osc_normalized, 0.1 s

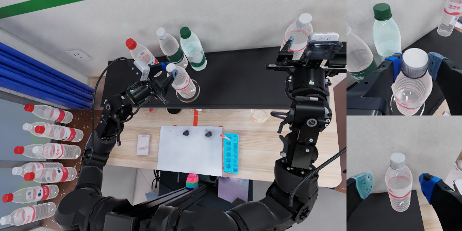R 442 -350 412, 96 -12 -24, -12 -99 0, 56. L 412 -7 378, 69 -68 -27, -70 -71 1, 30. Camera 151 -212 897, 20 34 -92, 8 -94 -33

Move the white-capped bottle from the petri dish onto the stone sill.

[0.000, 0.000, 0.000, 0.000, 0.000, 0.000, -0.21, 0.001, 0.000, 0.037, -0.014, -0.012, 0.001, 1.00]
